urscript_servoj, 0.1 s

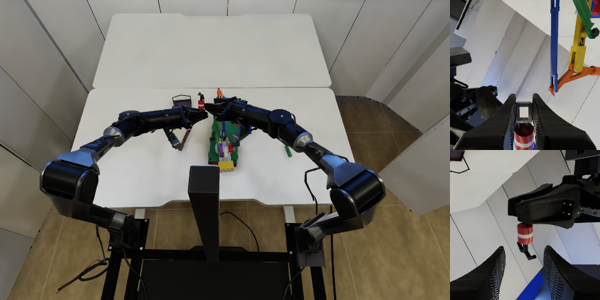R joints 33 85 -63 93 26 106, 317 23 343, 47 84 -27, -73 54 42, 39. L joints -14 83 -50 84 -52 90, 318 59 294, 38 -89 -23, 78 45 -45, 15. Camera -198 -17 968, 50 0 -87, 3 -100 2
servoj([0.5735, 1.4866, -1.0953, 1.6178, 0.4478, 1.8484]) # right
rq_move(155) # right
servoj([-0.2496, 1.4433, -0.8705, 1.4744, -0.9025, 1.5739]) # left
rq_move(217) # left

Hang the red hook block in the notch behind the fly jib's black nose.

servoj([0.5804, 1.5085, -1.1133, 1.6295, 0.4462, 1.8386]) # right
rq_move(158) # right
servoj([-0.2496, 1.4427, -0.8701, 1.4729, -0.9025, 1.5739]) # left
rq_move(255) # left
